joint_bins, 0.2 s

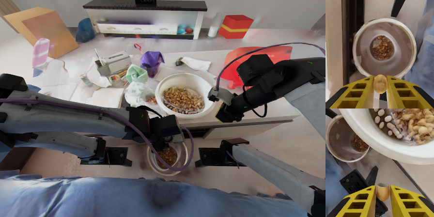R joints 8 52 58 -85 -13 -45, 132 -229 608, 14 25 -96, 82 -58 -3, 18. L joints -81 83 49 -38 -1 0, 50 -6 493, 7 -30 -95, -99 -16 -2, 16. Camera -81 -5 980, 55 1 -84, 1 -100 -1

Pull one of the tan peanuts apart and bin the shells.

127 129 128 128 128 126 44 128 128 127 128 128 128 37
